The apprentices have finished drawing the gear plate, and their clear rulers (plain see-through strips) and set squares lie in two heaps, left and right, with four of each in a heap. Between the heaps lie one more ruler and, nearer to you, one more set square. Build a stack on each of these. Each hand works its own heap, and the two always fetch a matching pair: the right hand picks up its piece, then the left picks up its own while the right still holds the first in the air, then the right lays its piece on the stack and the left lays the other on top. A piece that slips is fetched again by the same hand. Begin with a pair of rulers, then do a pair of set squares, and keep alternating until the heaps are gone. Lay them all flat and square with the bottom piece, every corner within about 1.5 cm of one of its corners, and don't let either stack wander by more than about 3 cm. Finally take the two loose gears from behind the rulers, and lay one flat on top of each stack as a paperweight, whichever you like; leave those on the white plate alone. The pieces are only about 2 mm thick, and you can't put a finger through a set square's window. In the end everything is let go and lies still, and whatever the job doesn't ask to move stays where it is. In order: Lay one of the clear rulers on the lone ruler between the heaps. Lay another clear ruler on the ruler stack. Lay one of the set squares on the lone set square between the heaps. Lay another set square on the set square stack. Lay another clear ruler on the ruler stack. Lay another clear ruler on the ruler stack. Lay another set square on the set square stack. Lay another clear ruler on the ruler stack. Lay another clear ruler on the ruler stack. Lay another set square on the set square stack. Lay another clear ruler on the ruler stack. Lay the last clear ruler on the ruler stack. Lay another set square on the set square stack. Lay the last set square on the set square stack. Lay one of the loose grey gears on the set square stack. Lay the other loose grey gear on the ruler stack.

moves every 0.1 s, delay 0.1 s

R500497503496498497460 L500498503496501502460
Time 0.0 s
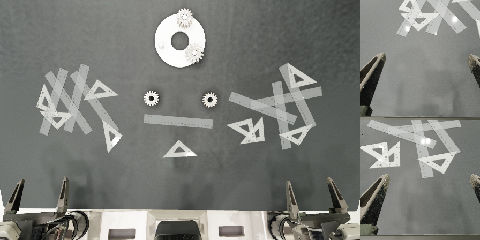C599 R585610193493549587600502506101 L417610194495550587600507501101

R500494507491497495460 L501495506492503504460
R500490523479492489460 L501492518479507510460
R501490536469487484474 L500491529468511515474
R502501550462485484487 L500501542461513514486
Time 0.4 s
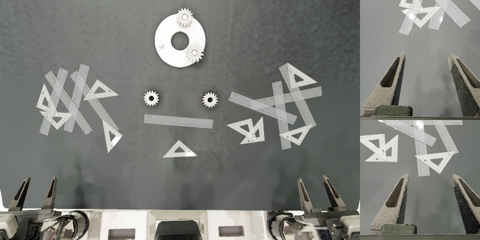C599 R585606199494568573598490517045 L417607200493567574597521490045

R502514557458482484500 L501512548458515513500
R518529558458489486500 L486527550457508507500
R528539559458492488500 L477538552456504501500
R536551553460494492500 L465548547459500497500
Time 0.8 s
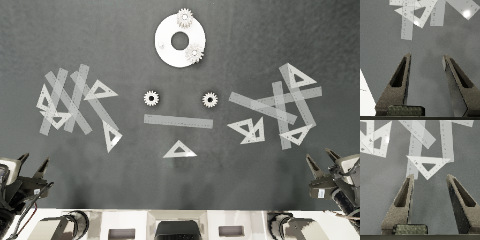C599 R589610216498592538591486538042 L415611214493592539592521466041

R538559546461494496500 L460556542461499493500
R529553532470495499500 L467551529470499493500
R518543520479496500500 L477542519478500495500
R507524508489499501500 L489524507489499497500
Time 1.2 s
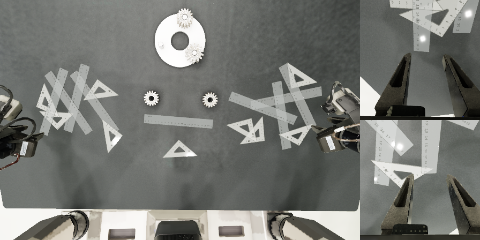C599 R599626228500600502588499548042 L405626226498600502592502460041

R501508502496499500500 L498508502497500499500
L500500502
L501499502
L501499502
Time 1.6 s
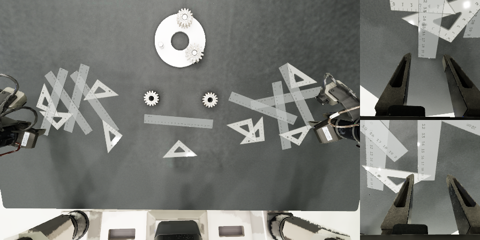C599 R599628228500600499588501548042 L404628226499600499592500460041

L501500502
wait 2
R500505499
R501510499501500501500
R501520497
R501526496
R500524496
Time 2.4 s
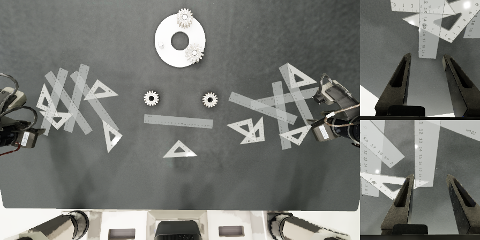C599 R600634229500600501587499549042 L404628226499600499592500460041

R499518497
R499511498
R499507498
R499504498499500500472
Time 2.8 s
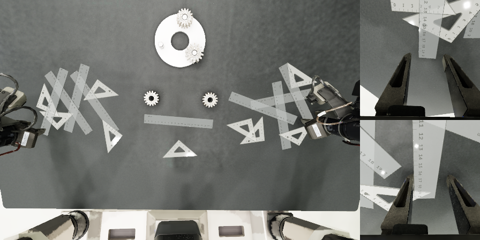C599 R600638228500600500587500549042 L404628226499600499592500460041

R499504498499500500472
R500504499500500500484
R500503499500500500488
R500499499500501500488
